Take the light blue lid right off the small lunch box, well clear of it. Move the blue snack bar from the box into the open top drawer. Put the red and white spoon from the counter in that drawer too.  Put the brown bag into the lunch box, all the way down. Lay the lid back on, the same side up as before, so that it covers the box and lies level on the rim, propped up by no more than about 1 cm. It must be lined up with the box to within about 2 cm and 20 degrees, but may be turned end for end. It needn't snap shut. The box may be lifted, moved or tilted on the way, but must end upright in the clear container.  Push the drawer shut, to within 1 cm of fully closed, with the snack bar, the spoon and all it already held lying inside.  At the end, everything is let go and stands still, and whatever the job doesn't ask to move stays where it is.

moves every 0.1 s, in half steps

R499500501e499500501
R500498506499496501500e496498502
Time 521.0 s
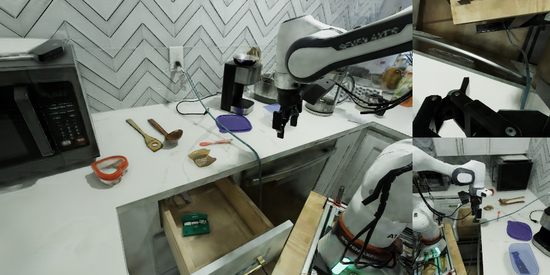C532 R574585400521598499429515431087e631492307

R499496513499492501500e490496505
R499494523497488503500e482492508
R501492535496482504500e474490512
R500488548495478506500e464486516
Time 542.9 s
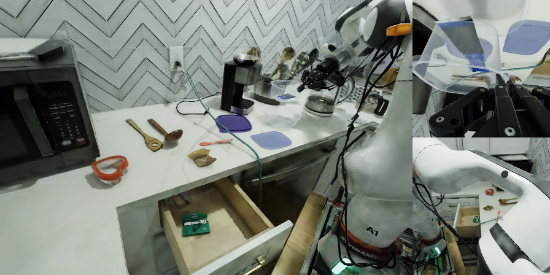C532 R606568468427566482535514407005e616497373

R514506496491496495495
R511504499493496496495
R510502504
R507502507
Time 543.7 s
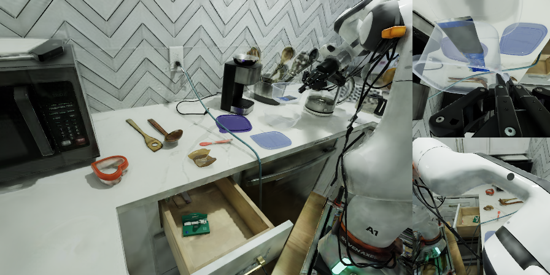C532 R608569468429567478537510408005e617498375

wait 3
R496500496e497496495
R487500494497500497495e494494492
R472498486494500495495e488490487
R453498477490500491495e479486479
R433496467486498485495e470480471
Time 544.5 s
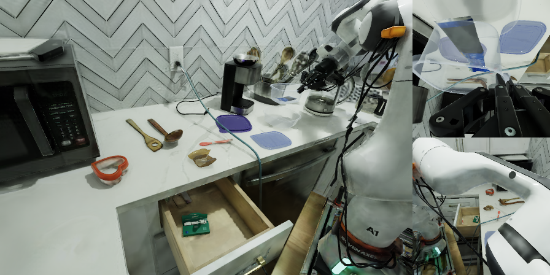C532 R605569467430567476538505407005e615498375

R417496455483498480495e464474460
R404496442482498476495e460468449
R398496431480500471495e459464437
R393498421481502467495e462460426
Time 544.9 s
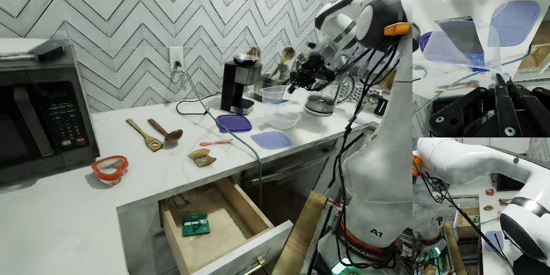C532 R592568461440572465540489409005e610495371

R390500413484502464495e467460417
R389502402483502461495e472460408
R390504392486504458495e481460403
R395508383490504457495e492462397
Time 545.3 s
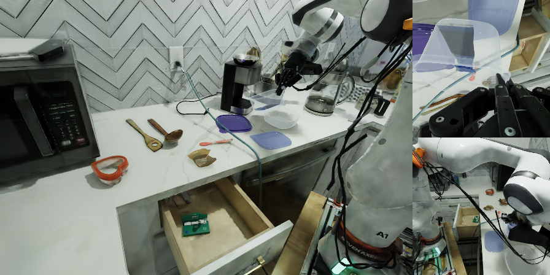C532 R575567448457578455537470412005e605491362

R399510376494504455495e503464394
R404510367497504455495e518468393
R411512362503504454495e532472395
R416516359507504456495e548476398
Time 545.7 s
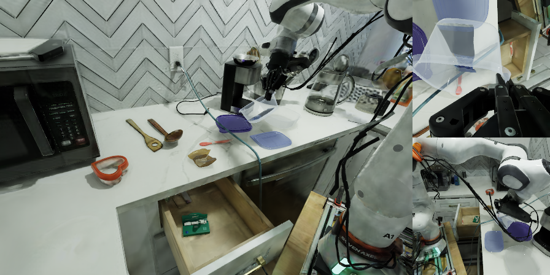C532 R560567430479585452528458414005e604487351

R425520359512504457495e564482407
R435522357516504461495e579486417
R442526358519504466495e594494431
R449530359524502470495e604500446
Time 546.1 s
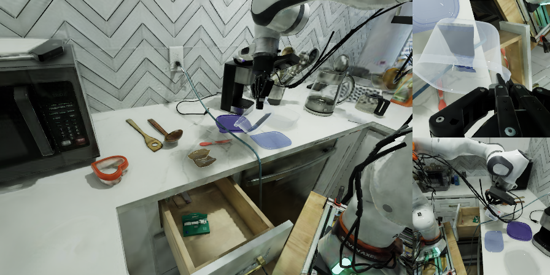C532 R549569411500590457517457411005e611485341

R455532361525502474495e612506461
R459536365529502480495e618512479
R462538368529500486495e620520497
R465540370531500492495e621526514
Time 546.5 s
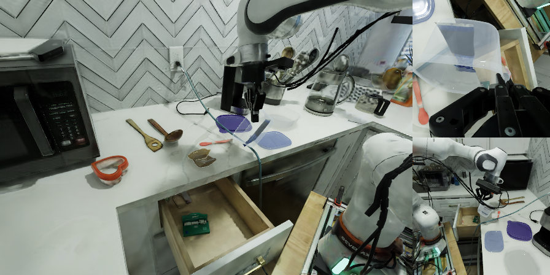C532 R542572393515594470510468406005e622486338

R468542373530498497495e619532531
R470544374530498502495e613538547
R471546376527496508495e606542562
R473546377525496511495e598546573
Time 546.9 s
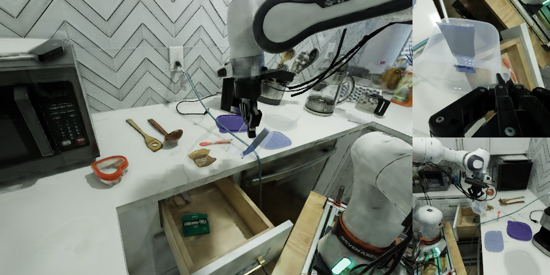C532 R537576376520597486510484402005e633489343

R476546380521496516495e586550584
R479544382517494517495e575552590
R482544385514494520495e564554594
R483542389511494521495e552556595
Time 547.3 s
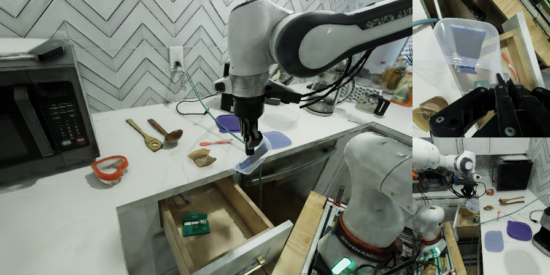C532 R534581362517599498512496401005e640494353

R487540395508492521495e541554592
R490536400504492520495e532554590
R492534407501492520495e525550584
R495530415498494520495e519548575
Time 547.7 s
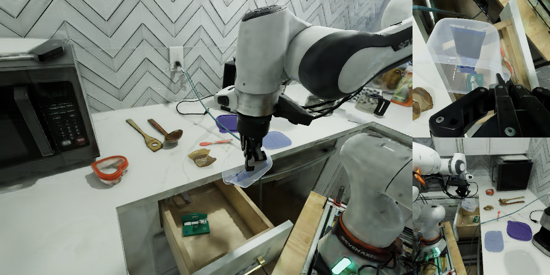C532 R532584350510599504513503401005e643499362

R497528425497494516495e517544566
R499524438495494514495e512538556
R500522452495494512495e510530543
R499518465495494509495e509524535
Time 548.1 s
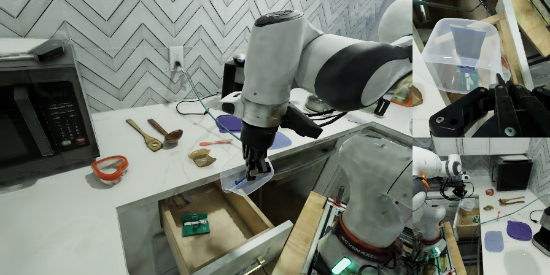C532 R532585344506600506514505401005e644502367

R500516470493494507495
R498516475495494506495
R498516475495494506495
R498516475495494506495
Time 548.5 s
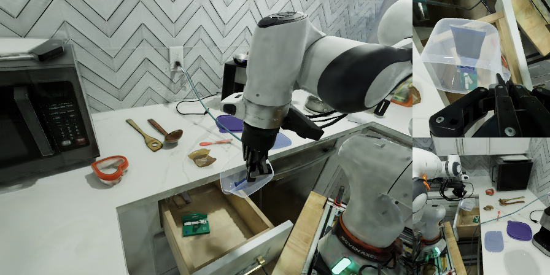C532 R531586343504600505515504401005e644503369

R500514479496496504495
R500508484
R501502493
hold
